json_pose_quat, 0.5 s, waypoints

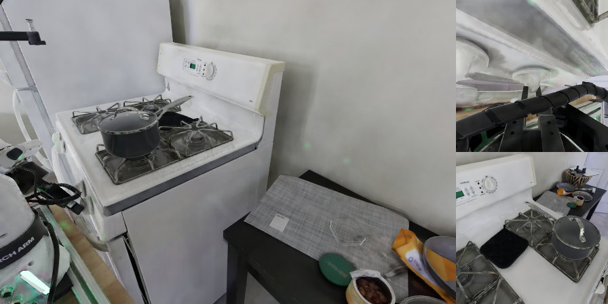R 133 122 -58, 41 -62 -67, 1 -73 68, 12. Camera 65 -474 404, 65 55 -52, 66 -75 2
{"arm": {"position": [0.133, 0.122, -0.058], "rotation": [0.356, 0.911, 0.080, 0.194], "gripper": 0.012}}

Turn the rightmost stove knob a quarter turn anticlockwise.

{"arm": {"position": [0.136, 0.121, -0.055], "rotation": [0.424, 0.854, 0.278, 0.119], "gripper": 0.000}}
